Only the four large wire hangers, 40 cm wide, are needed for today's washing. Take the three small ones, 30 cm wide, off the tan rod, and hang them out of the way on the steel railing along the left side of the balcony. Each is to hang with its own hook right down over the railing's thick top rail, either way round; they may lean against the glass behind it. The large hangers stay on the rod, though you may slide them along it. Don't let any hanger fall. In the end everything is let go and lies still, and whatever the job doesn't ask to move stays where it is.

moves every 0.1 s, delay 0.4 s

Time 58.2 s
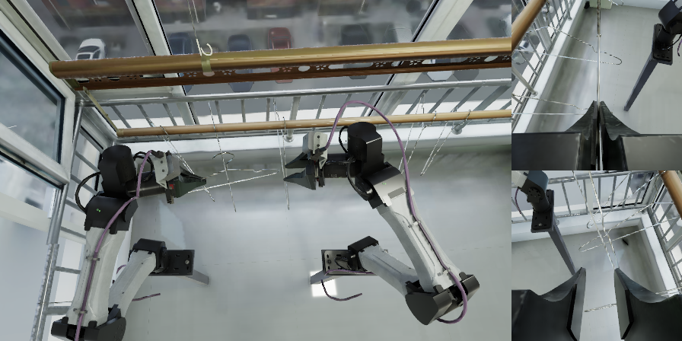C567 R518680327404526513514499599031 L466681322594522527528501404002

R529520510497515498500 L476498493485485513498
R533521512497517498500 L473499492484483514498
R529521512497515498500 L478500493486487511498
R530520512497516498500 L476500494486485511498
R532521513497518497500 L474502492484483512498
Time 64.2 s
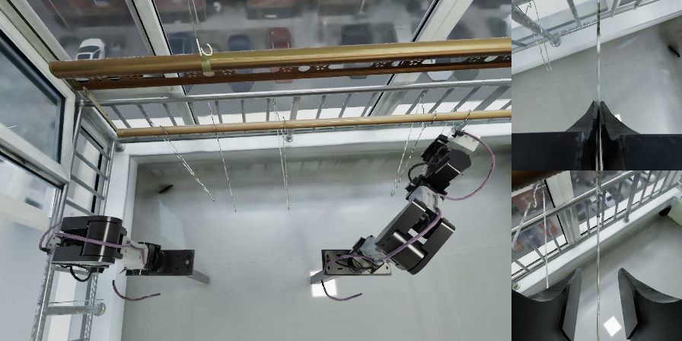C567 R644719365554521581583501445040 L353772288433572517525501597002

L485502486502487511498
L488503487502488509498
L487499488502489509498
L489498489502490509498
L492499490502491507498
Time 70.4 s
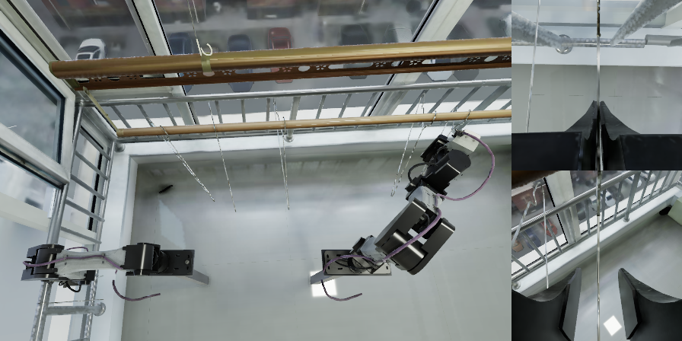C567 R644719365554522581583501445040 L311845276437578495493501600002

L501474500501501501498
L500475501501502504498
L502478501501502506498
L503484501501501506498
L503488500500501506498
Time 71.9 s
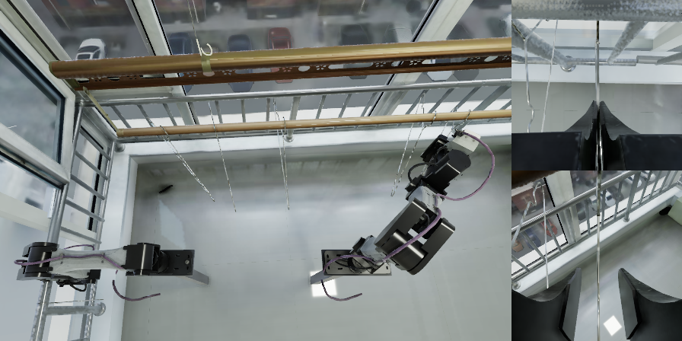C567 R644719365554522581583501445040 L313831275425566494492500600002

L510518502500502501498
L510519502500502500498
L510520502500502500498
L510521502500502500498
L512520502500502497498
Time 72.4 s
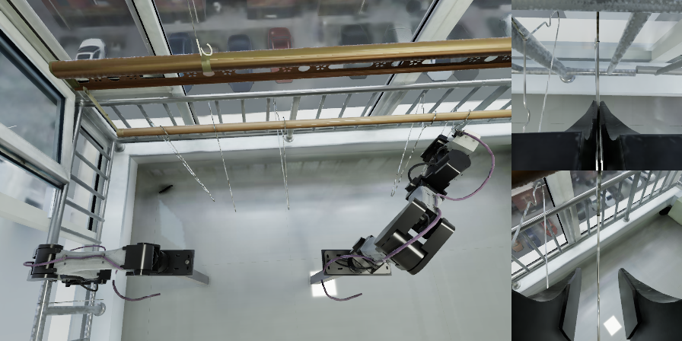C567 R644719365554522581583501445040 L313833276418557494492500600002

L513518502500502495498
L513517502500502493498
L513517502500502493498
L513517502500502493498
L513517502500502493498
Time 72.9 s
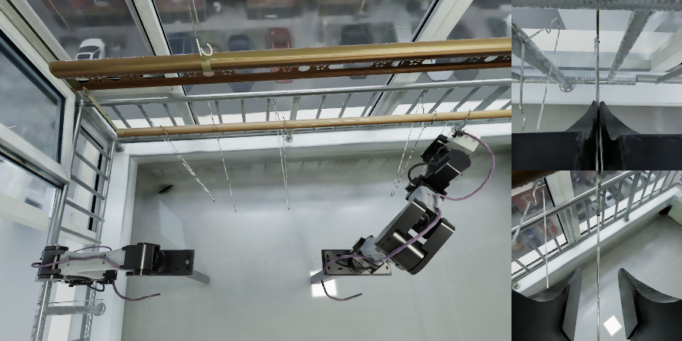C567 R644719365554522581583501445040 L313835275414550494492499600002

L513516502500501493498
L511514501500501494498
L509511501500501495498
L506507501500501496498
L506506501500501496498
L505505501500501497498
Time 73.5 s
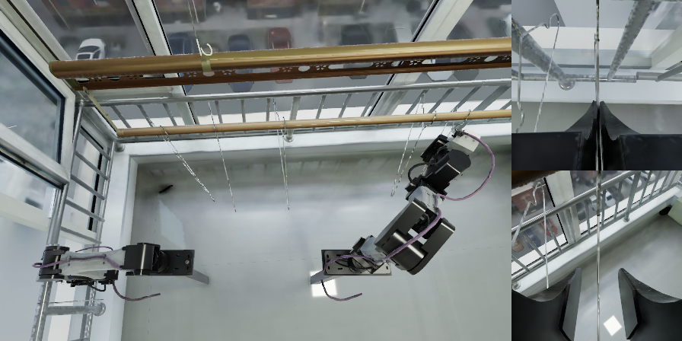C567 R644719365554522581583501445040 L314836276415552494492499600002

L505505501
L505504501
L505504501
L504504501
L503503501
L503503501
L503503501
L503503501
L503502501
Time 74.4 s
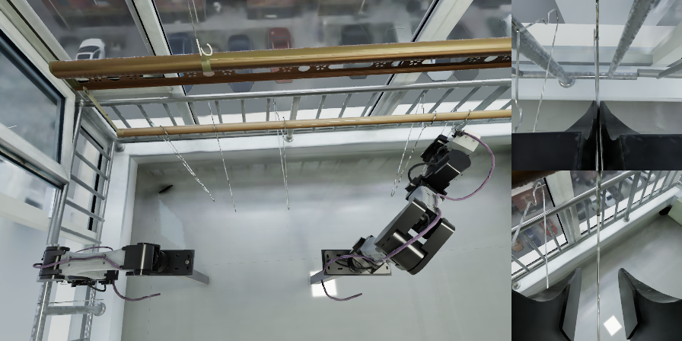C567 R644719365554522581583501445040 L314837275415553494493500600002

L503502501
L503502501
L503502501
L502502501
L502502500
R502506505 L502502500
R504512510501499501500 L502502500
R506516512 L502502500
R508518513 L502502500
R507512512 L502502500
R507505511 L502502500
R506500509503500498500 L502502500
R506499507503500499500 L502501500
R505498506502500499460 L502501500500500499529
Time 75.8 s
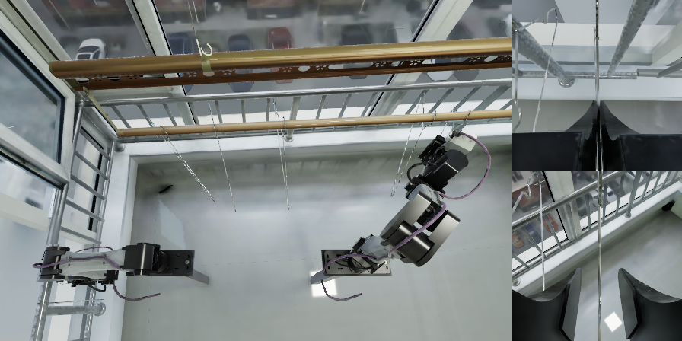C567 R645724366553524581584501445040 L314837276415553494493500600002

R504499506502500499460 L502501500500500499529
R505499506502501500478 L498497500499500501522
R505499506 L475478498499499512500
R504499505 L461468497499499517500
R502499504 L460467497499499518500
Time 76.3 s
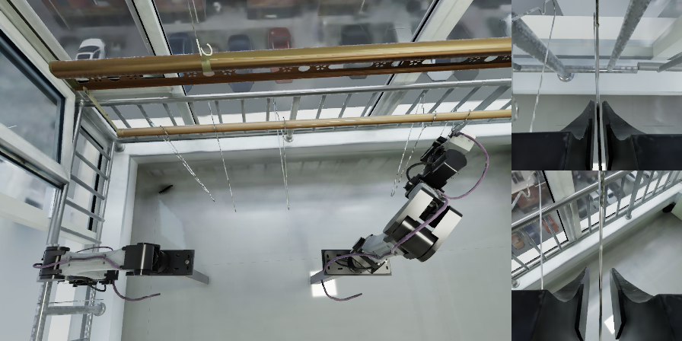C567 R645725368553523582584501445012 L319842276420560495493500600019

R501499502 L462468497499499517500
R500492500 L471459498499499511500
R500485499 L481451498500499505500
R498481496498500500498 L492443501500501500500
R496478493498500501498 L504447503501503495500
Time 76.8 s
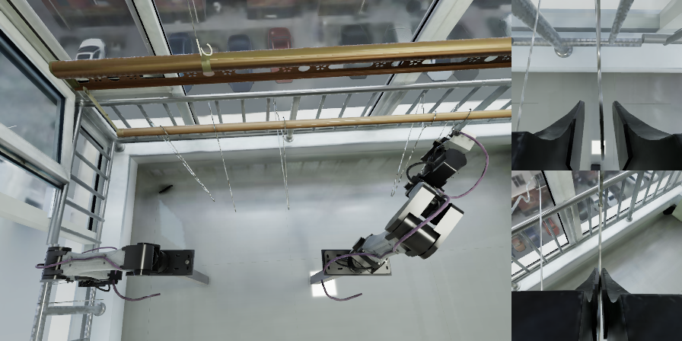C567 R646725369553522582584502445002 L324846276425566495494500600030

R495477491 L513461505501504492500
R495477490498500500498 L523469510501508491500
R495480490 L528472514501512491500
R495481489497500501498 L530469517502515493500
R496483490 L521475514502513496500
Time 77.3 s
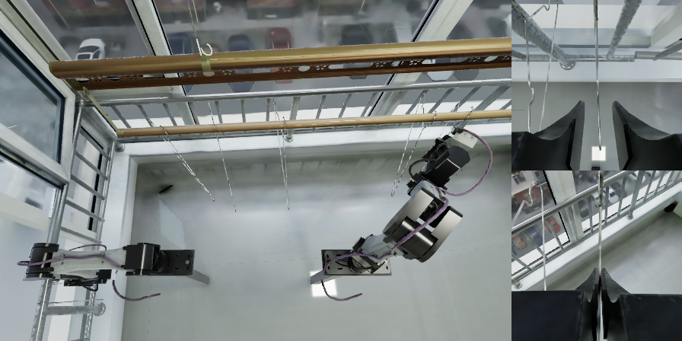C567 R646722369553524582584503445002 L320828276423564496494500600030

R496481489498500500498 L518474516502514498500
R496479487498500499498 L520473519502516498500
R495477486498500499498 L526467522503518498500
R496479488 L519475517502514499500
R494481486498500499498 L518476518503515499506
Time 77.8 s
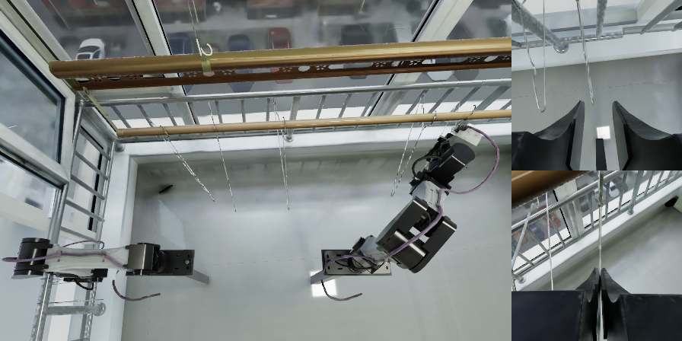C567 R644718367552528581584503445002 L330816280430571505507499600030

R492482483497500499498 L523476520503517499506
R490481479497499500498 L528470523503519498500
R487479475496499500498 L531467526503520498500
R486481471495499501498 L531468527504521499500
R484484468494499501498 L533470528504522498500
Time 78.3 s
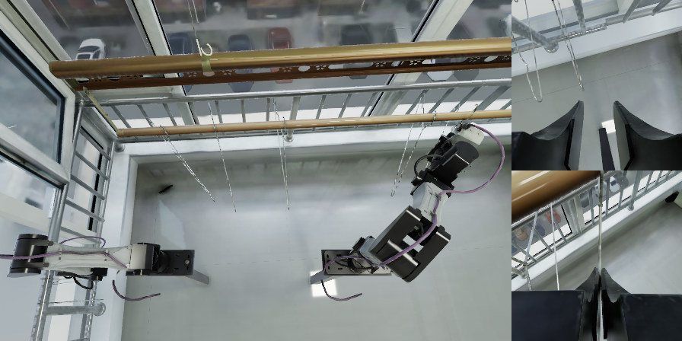C567 R641714364551531580583504445002 L337806285434573518522497597034

R479479458490495503498 L540467531505525497500
R474473448486491504498 L547463534505527497500
R470464442483485504498 L552460537506530497500
R463464440481480505498 L557461538506530496500
R456472441479475507498 L562465538506531494506
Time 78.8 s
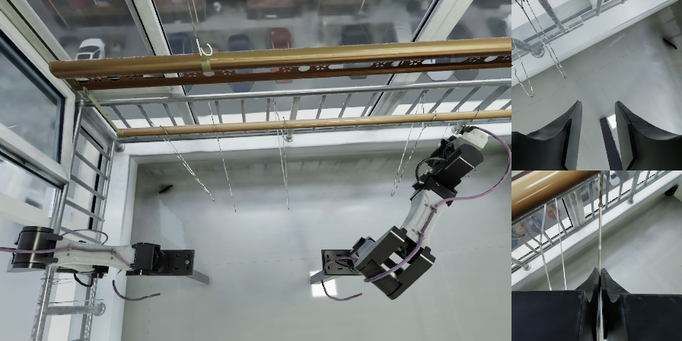C567 R637708356550535579583504445002 L347793292440572533543494590036

R449480442478472510498 L567468537507531492506
R445490453481472511498 L567475532506528490505
R443498464484472511498 L566481527506525488500
R442503472487474512498 L563487523505522487500
R442503482491475510498 L562487520505521487500
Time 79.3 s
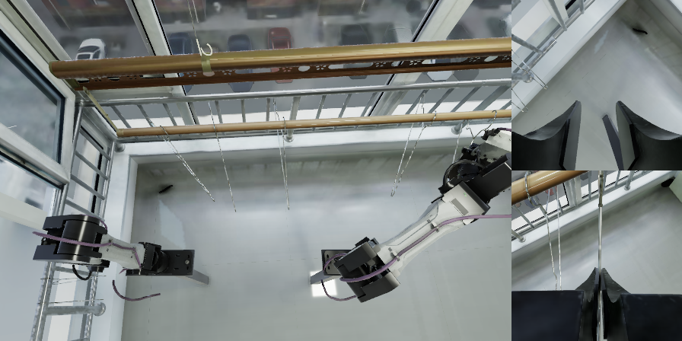C567 R633687336542546578589494455002 L359773305450567555571495571039

R443502490495475509498 L560485519505521488500
R444504496497476508498 L555483518505520490500
R445504500499477508498 L553480517506521491500
R444504504501477507498 L550476516506521492500
R445503505502478507498 L547474516506520493500
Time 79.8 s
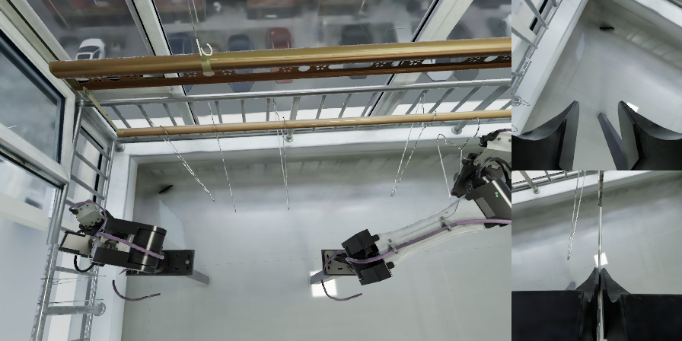C567 R621680324519562576598493481002 L375761314468564570588492548042

R445502505503478506498 L547472515507520493500
R444503503504479506498 L549472514507520492500
R445504502504480506498 L546473512507519492500
R445507500503480508498 L547472512507519492500
R446507499503480508498 L547471510507519493500
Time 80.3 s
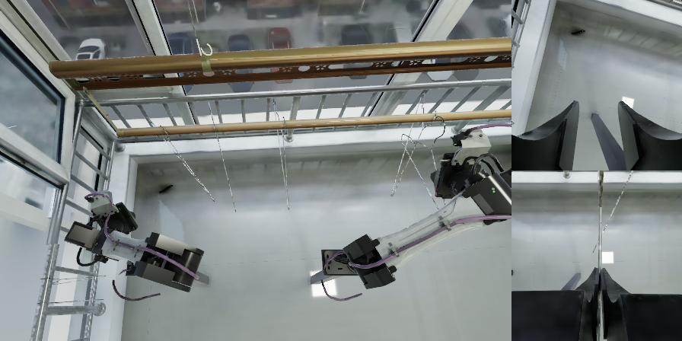C567 R608681326498564577600497506002 L390752320487561578596489525042

R450508498502481509498 L545471509507518493500
R451507496502481509498 L545470508507518493500
R451506494503480509498 L545469507507518492500
R453506492502481509498 L543470506507517492500
R452506490502481509498 L542469505507516491500
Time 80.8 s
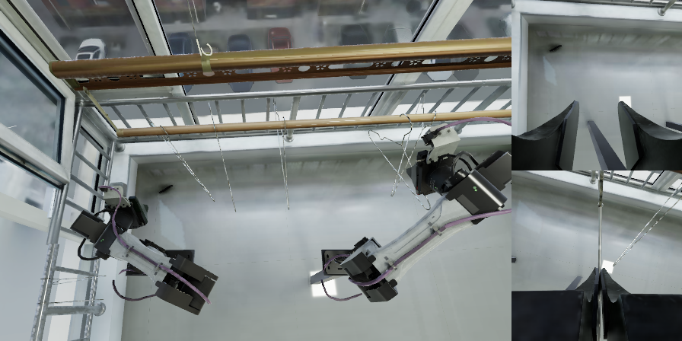C567 R593682329479561576595496530002 L404742325507555583599488500042

R451506490502480509498 L543468504506517491500
R454506489502481509498 L540468504506516491500
R456506489503481509498 L540467503506516491500
R457505490503481509498 L540466501506515491500
R459505490503482509498 L537466502507514493500
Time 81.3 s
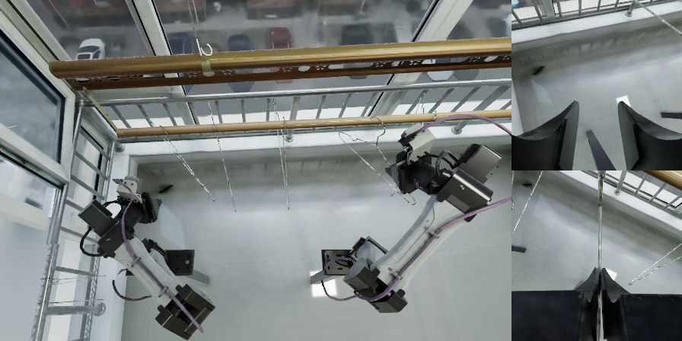C567 R580683331460558571586498551002 L419732328527548583596488475042

R460504490504482509498 L536463502509514494500
R461504490504483510498 L534462502509513494500
R461504490503483510498 L531463503509512495500
R461503490502483510498 L530461503510511495500
R462503490502483510498 L530460503511510496500
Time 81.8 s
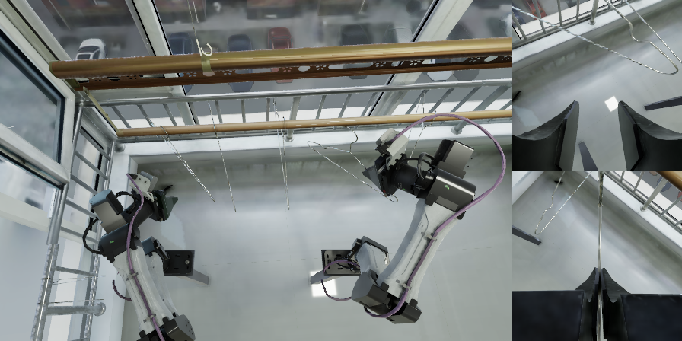C567 R566685329441555560571500570002 L435722328550541576586485452042

R464504490501484510498 L530459502512510496500
R464504490501484510498 L531458503512509495500
R464504489501484510498 L531458504512508494500
R464504489501484510498 L532458505512508493500
R465504489501484510498 L533457506512508493500
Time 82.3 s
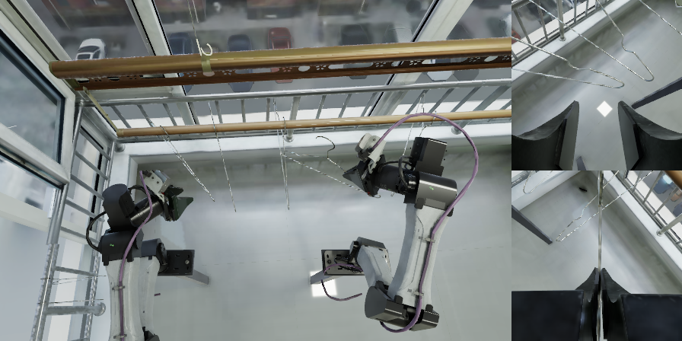C567 R554687328426549546553500585002 L449713325569533564571485431042

R465504489501484510498 L534458507511507493500
R465504489501484510498 L536458507512508492500
R476502490500488509498 L525465509510503493500
R476502491500488508498 L526464509510503492500
R476503491499488508498 L529462507511504492500
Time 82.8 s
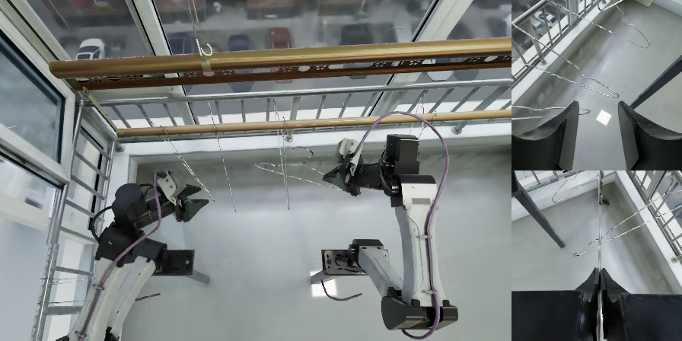C567 R541690327415543530534501594002 L464703321583524551554490416042

R472507489498486508498 L533461504511507491500
R476507489498487507498 L531462505510505491500
R485504492498491506498 L519467508508501492500
R486503491498491506498 L511471507507499492500
R485504490498491506498 L505475508506497493500
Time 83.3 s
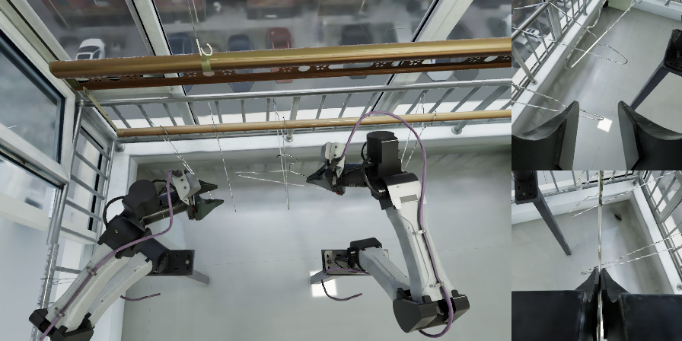C567 R530691326409537517518499598002 L476697319590519539541495409042

R483507488497490505498 L504478507505498493500
R486507488497491505498 L504480506504498494500
R489506490497492504498 L504480505504498494500
R490505490497493504498 L503483504503498495500
R490506489497493504498 L502488503502499496500
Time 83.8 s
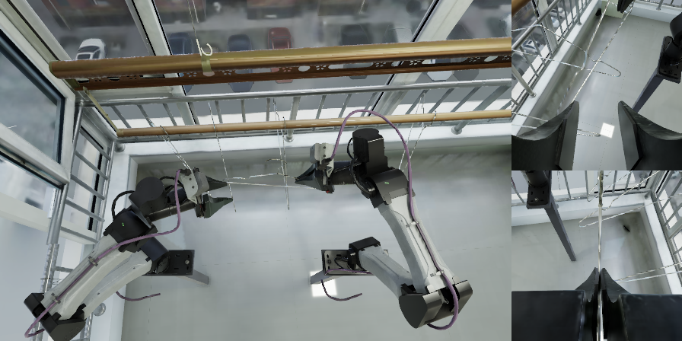C567 R523692325406532508508499600002 L481693319592515536537499407042

R491506489497492504498 L501494502
R493506489496493503498 L501499502
R496505490496494503498
R498505489497496502498
R500504489497496502498
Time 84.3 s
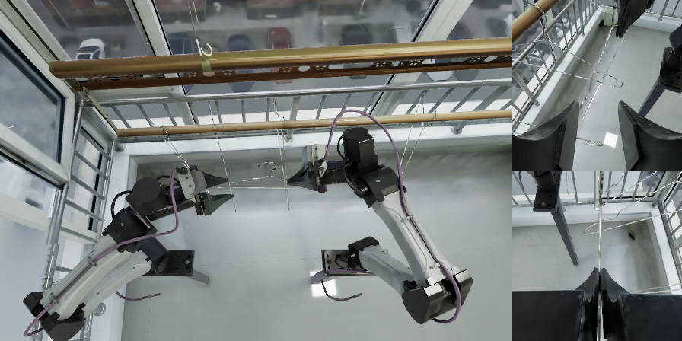C567 R518693325405530502501498600002 L482688320592509538538500408042

R500505489496496502498
R501505489496497501498
R501505489496497501498
R501504491497497501498
R501502492498498501498
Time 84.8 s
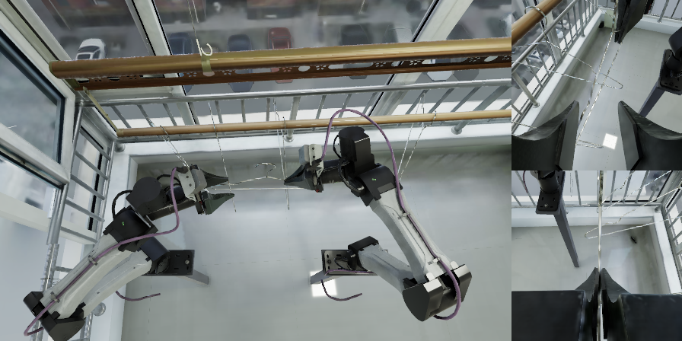C567 R517693325404528499499498600002 L482688321592509538538500408042

R501500494
R501500496
R501499498
hold
hold
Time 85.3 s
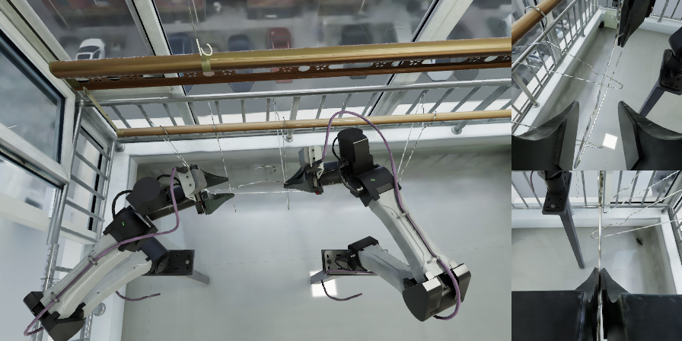C567 R517695323404527496496501600002 L482688321592509538538500408042

hold
L502503500500505501500
L505505500500509502500
L508506500500513502500
L510504498501517501500
L510500496503518500500
L510497494504519499500
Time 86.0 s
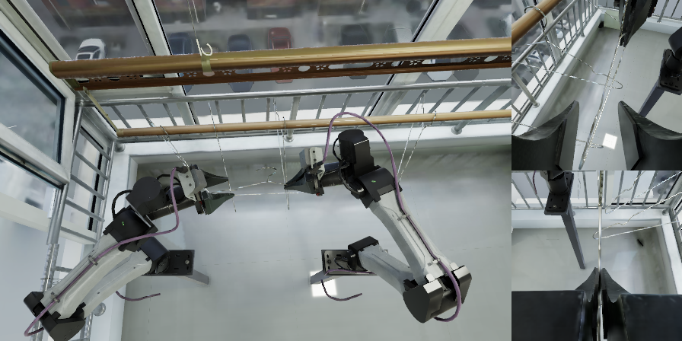C567 R517695322404527495495501600002 L482688321592509537538499407042

L510496492505519499500
L510497493504518499500
L510499494504517499500
L510500494504516499500
L510502495504513499500
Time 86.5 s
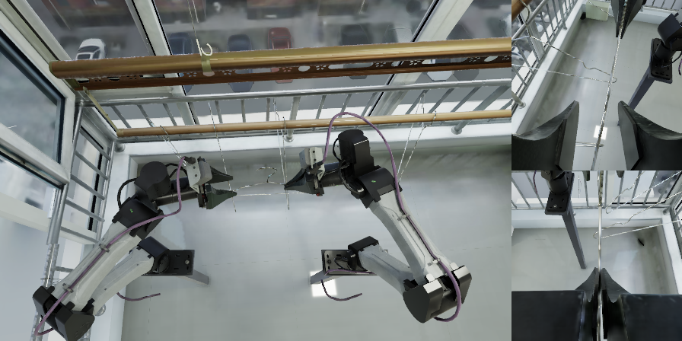C567 R517695322404527495495501600002 L484692323596514524525496403042

L510502495504510499500
L510502496504507499500
L508500496504505499500
L509502495504505499500
L509505497503504499500
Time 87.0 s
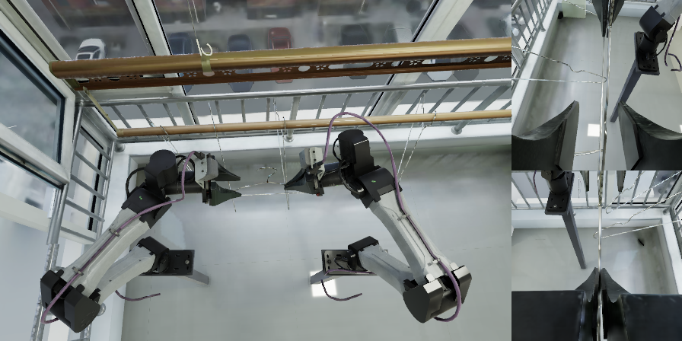C567 R517695322404527495495501600002 L488694323598515509510495401042

L509507498503503500500
L506508499
L504508499
L502508500
L501509499
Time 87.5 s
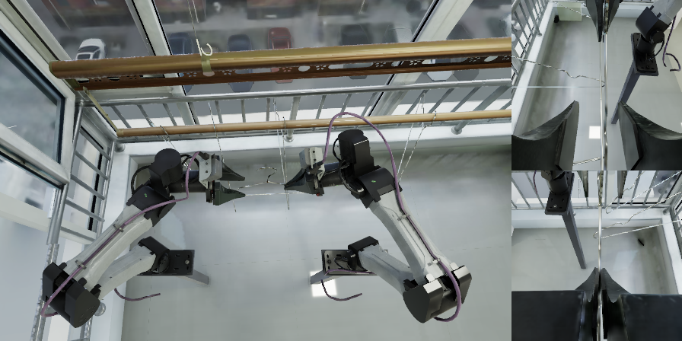C567 R517695322404527495495501600002 L491694323599513505506497400042

L501509499500500501460
L501509499500500501460
L501510499500500501475
L500508501
L500507501
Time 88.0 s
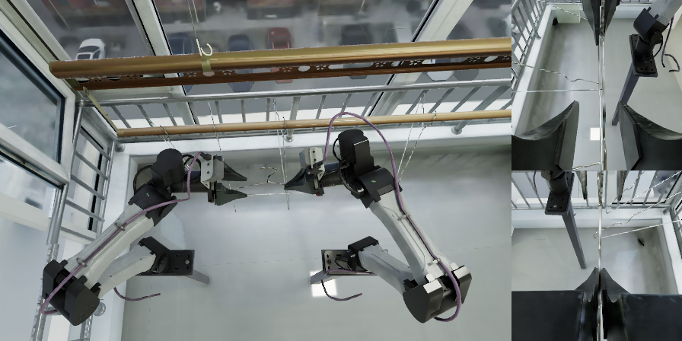C567 R517695322404527495495501600002 L492694322599512504504498400033

R499498499 L499507501
R499498499 L499506500
R499498499 L499506500
R499498499 L499506500
R499498499 L499506500
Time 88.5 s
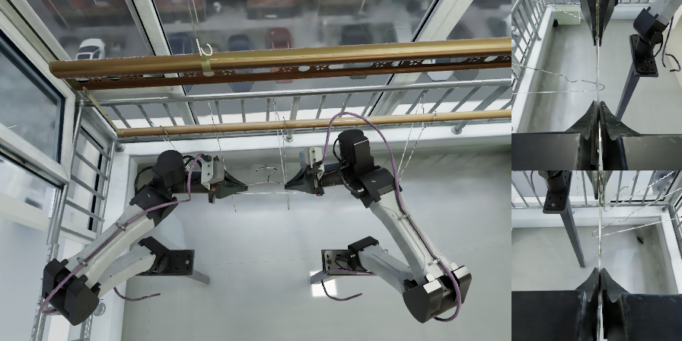C567 R517695323404528496497502600002 L493694322599512504504499400002

R499498499 L499505500
R499498499 L499505500
R499498499 L499505500498500502498
R499498499 L499505500498499502498
R499498499 L499504500
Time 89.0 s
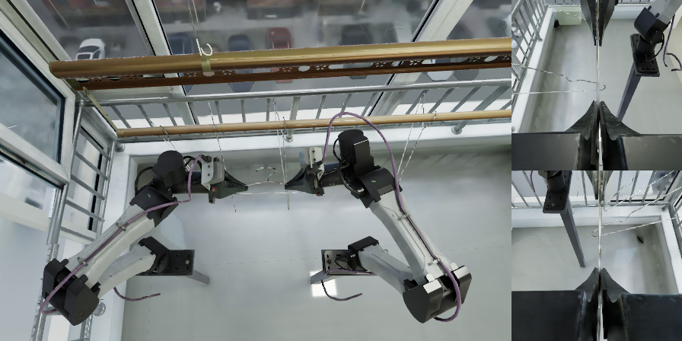C567 R517695323404528497497502600002 L493695322599512504504501400002

R499498499 L499504499
R499498499 L499504500497500501498
R499498499 L500503500
R499498499 L500503500
R499498499
R499498499
R499498499
R499498499
hold
R499498499500499501530
R499498499500499501530
R500500501500500500522 L500498499
R502506504499504497500 L502483500505501496498
R503508505499505496500 L503476500507501494498
R503508506499505495500 L503477500507501494498
